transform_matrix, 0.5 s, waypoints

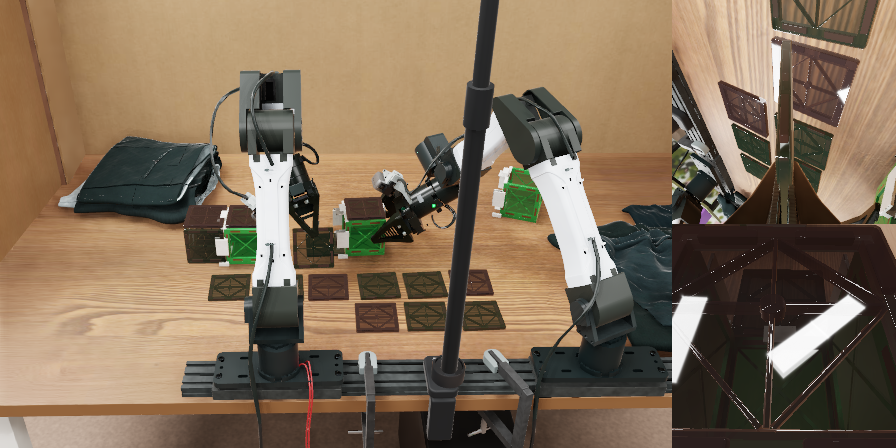R 387 79 41, -5 84 -53, 100 7 1, 77. L 279 199 107, -46 -35 -82, 87 2 -49, 6. Camera -862 171 862, 84 -1 -54, -1 -100 0
right matrix: -0.043 0.998 -0.054 0.387 0.530 0.068 0.845 0.079 0.847 0.008 -0.532 0.041; gripper: 0.077
left matrix: -0.193 0.869 -0.456 0.279 0.937 0.025 -0.349 0.199 -0.293 -0.494 -0.819 0.107; gripper: 0.006

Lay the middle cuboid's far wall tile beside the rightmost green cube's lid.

right matrix: -0.047 0.997 -0.058 0.387 0.523 0.074 0.849 0.047 0.851 0.010 -0.525 0.042; gripper: 0.067
left matrix: -0.264 0.674 -0.690 0.195 0.937 0.009 -0.349 0.183 -0.229 -0.739 -0.634 0.085; gripper: 0.000
